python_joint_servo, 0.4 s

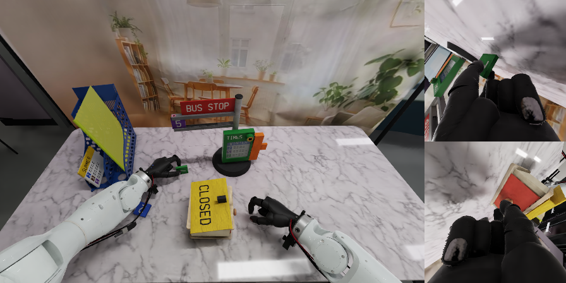R joints -110 -49 73 -98 -24 -22 2, 339 -140 71, -2 97 -23, -98 2 17, 11, tips 24 -127 192, 22 -149 190, -3 -121 122, 12 -123 89, 27 -118 103. L joints 60 -61 -35 -48 20 -25 18, 554 131 33, 14 -90 -41, 98 17 -4, 22, tips -10 124 214, -18 151 199, -22 118 121, -8 119 114, 8 117 107. Camera 90 -12 704, 68 0 -73, 0 -100 0
right.servo_j([-1.912, -0.854, 1.278, -1.707, -0.415, -0.377, 0.028])
right.gripper.move(0.011)
right.move_thumb(0.024, -0.127, 0.192)
right.move_index(0.022, -0.149, 0.190)
right.move_middle(-0.003, -0.121, 0.122)
right.move_ring(0.012, -0.123, 0.089)
right.move_little(0.027, -0.118, 0.103)
left.servo_j([1.039, -1.066, -0.610, -0.839, 0.354, -0.442, 0.308])
left.gripper.move(0.022)
left.move_thumb(-0.010, 0.124, 0.214)
left.move_index(-0.018, 0.151, 0.199)
left.move_middle(-0.022, 0.118, 0.121)
left.move_ring(-0.008, 0.119, 0.114)
left.move_little(0.008, 0.117, 0.107)

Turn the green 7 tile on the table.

right.servo_j([-1.984, -0.744, 1.380, -1.770, -0.308, -0.400, 0.060])
right.gripper.move(0.035)
right.move_thumb(0.019, -0.121, 0.197)
right.move_index(0.020, -0.155, 0.195)
left.servo_j([1.030, -1.097, -0.601, -0.796, 0.369, -0.449, 0.322])
left.gripper.move(0.026)
left.move_index(-0.018, 0.151, 0.198)
